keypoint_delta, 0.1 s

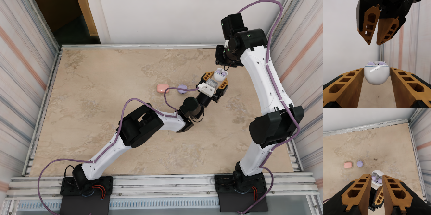R 248 666 587, 7 87 48, 99 1 -16, 20. L 235 736 562, 56 -36 74, 79 -2 -61, 49. Camera 950, 0 87 50, 100 -1 0

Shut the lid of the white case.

R499499500504501500495501502 L501503501468505526535502474
